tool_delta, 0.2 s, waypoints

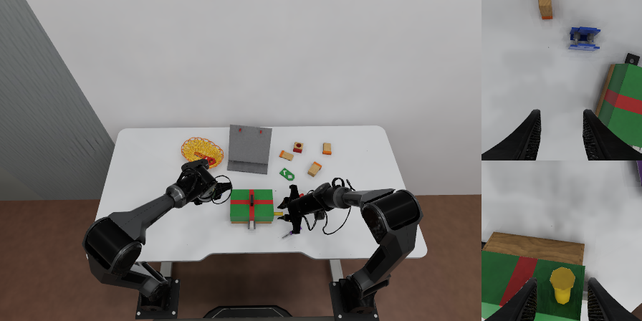R 143 955 399, -50 86 15, -1 17 -99, 32. L -109 861 418, -6 96 28, 96 -3 29, 32. Camera 1027, 0 84 54, 100 0 0

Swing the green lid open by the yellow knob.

R497500513500499499498 L500500500500500500501
